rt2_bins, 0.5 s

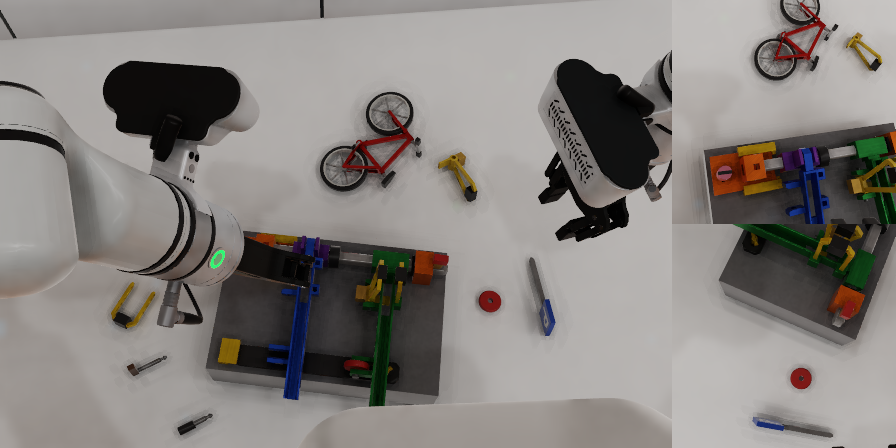R 371 -207 132, 2 18 -98, 97 22 6, 32. L 322 52 164, 19 -36 -92, -37 -89 27, 14. Camera 87 33 753, 42 -4 -91, -10 -100 0

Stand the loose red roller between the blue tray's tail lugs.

0 108 145 99 97 132 165 120 153 136 166 73 137 102 199
